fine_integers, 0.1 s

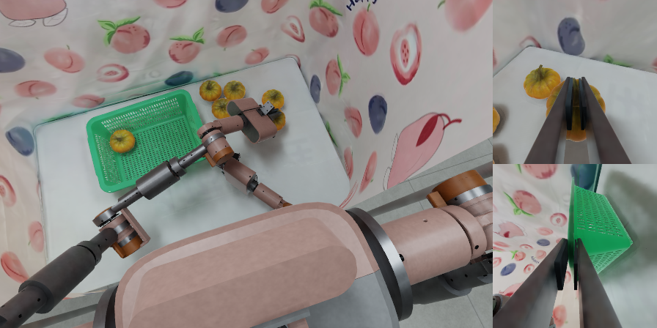R 385 9 100, 80 60 -1, -1 0 -100, 7. L 457 -231 107, 26 -78 -58, -95 -31 0, 6. Camera 59 -7 942, 30 -9 -95, -30 -95 0
38477,923,10013,-14532,7320,-7169,675,45665,-23140,10740,19396,-13994,10056,579

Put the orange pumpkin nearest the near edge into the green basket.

38472,924,10009,-14545,7307,-7186,0,44980,-20757,17459,19307,-13913,10208,0
